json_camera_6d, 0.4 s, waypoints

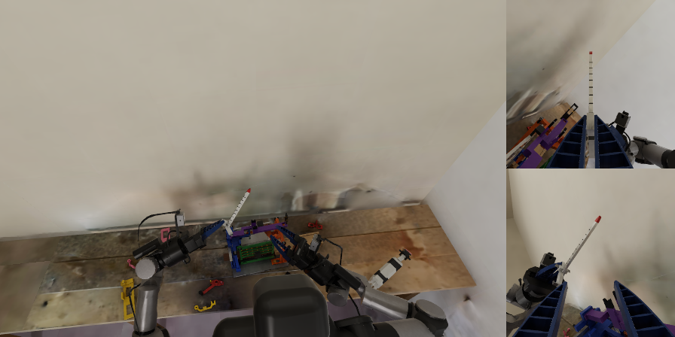R 81 235 948, -77 -64 8, 42 -41 81, 54. L -113 196 936, 86 -49 11, 16 7 -98, 8. Camera 1203, -3 -65 -76
{"right": {"position": [0.081, 0.235, 0.948], "rotation": [0.485, -0.656, -0.578, 0.418, -0.406, 0.812], "gripper": 0.054}, "left": {"position": [-0.113, 0.196, 0.936], "rotation": [-0.476, -0.868, -0.139, 0.164, 0.068, -0.984], "gripper": 0.008}}

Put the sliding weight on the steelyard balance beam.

{"right": {"position": [0.170, 0.370, 0.998], "rotation": [0.044, -0.716, -0.696, 0.543, -0.568, 0.619], "gripper": 0.054}, "left": {"position": [-0.085, 0.171, 0.952], "rotation": [-0.080, -0.926, -0.368, 0.348, 0.320, -0.881], "gripper": 0.000}}
